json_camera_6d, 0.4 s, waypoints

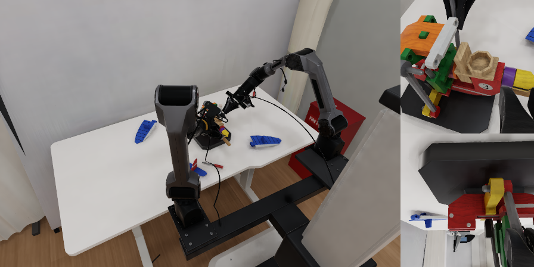R 126 -113 1186, -67 72 14, 49 58 -65, 9. L 64 -30 1009, 45 -5 89, 73 59 -34, 19. Camera 840, 0 -73 -68
{"right": {"position": [0.126, -0.113, 1.186], "rotation": [0.551, 0.369, 0.748, 0.491, 0.582, -0.648], "gripper": 0.009}, "left": {"position": [0.064, -0.030, 1.009], "rotation": [0.505, -0.807, -0.304, 0.733, 0.588, -0.342], "gripper": 0.019}}

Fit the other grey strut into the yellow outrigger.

{"right": {"position": [0.109, -0.110, 1.175], "rotation": [0.728, 0.136, 0.672, 0.481, 0.598, -0.641], "gripper": 0.000}, "left": {"position": [0.064, -0.030, 1.009], "rotation": [0.506, -0.807, -0.305, 0.733, 0.588, -0.342], "gripper": 0.019}}
